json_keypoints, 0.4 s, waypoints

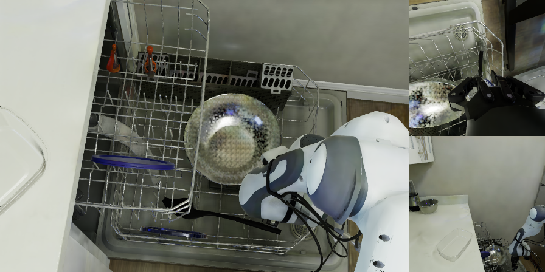R 422 -10 -486, -19 15 -97, -93 29 22, 34. Camera 146 202 852, 34 -4 -94, -1 -100 4
{"arm": {"points": [444.6, -27.3, -369.7, 447.0, -17.6, -492.3, 397.2, -2.1, -480.3]}}

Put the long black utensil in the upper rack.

{"arm": {"points": [444.1, -29.6, -400.6, 448.4, -19.9, -523.0, 398.6, -5.3, -512.2]}}
